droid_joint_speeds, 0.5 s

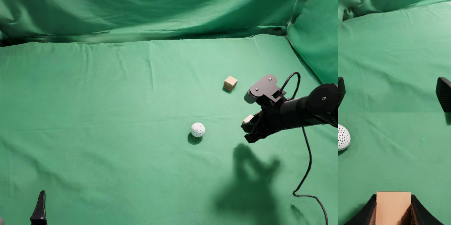R joints 7 92 -48 35 28 -60, 342 -199 74, 39 30 -87, 61 -80 0, 30. L joints -2 0 0 19 22 -4, 170 321 131, 96 8 -28, 2 -98 -20, 100. Camera 25 33 594, 58 -4 -82, -7 -100 0

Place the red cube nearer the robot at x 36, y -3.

[0.02, 0.02, -0.02, -0.01, 0.00, 0.03, 0.76, 0.00, 0.00, 0.00, 0.00, 0.00, 0.00, 0.00]
